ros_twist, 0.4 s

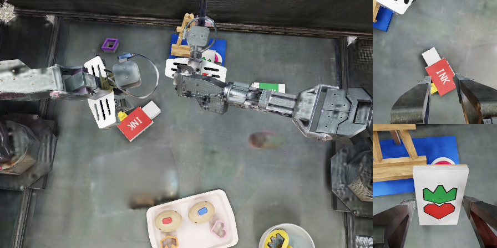R 259 -9 85, 57 -18 -80, -15 -98 11, 56. L 114 162 192, 17 -47 -86, -94 -34 0, 26. Camera -149 16 1015, 25 1 -97, 7 -100 1

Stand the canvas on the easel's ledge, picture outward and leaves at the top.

right_twist: {linear: {x: 0.047, y: 0.049, z: 0.050}, angular: {x: 0.02, y: -0.64, z: 0.16}}
right_gripper: {position: 0.015}
left_twist: {linear: {x: 0.000, y: 0.000, z: 0.000}, angular: {x: 0.00, y: 0.00, z: 0.00}}
left_gripper: {position: 0.026}
